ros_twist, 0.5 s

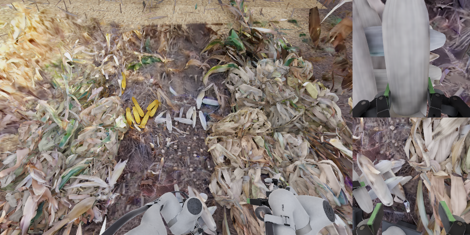R 351 -414 586, 24 37 -90, 10 -93 -36, 90. L 294 -72 400, 4 3 -100, -56 83 0, 56. Camera 146 -10 1547, 61 4 -79, 6 -100 0

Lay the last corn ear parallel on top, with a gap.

right_twist: {linear: {x: 0.000, y: 0.000, z: 0.000}, angular: {x: 0.00, y: 0.00, z: 0.00}}
right_gripper: {position: 0.090}
left_twist: {linear: {x: -0.001, y: 0.001, z: -0.035}, angular: {x: 0.00, y: 0.00, z: 0.00}}
left_gripper: {position: 0.016}
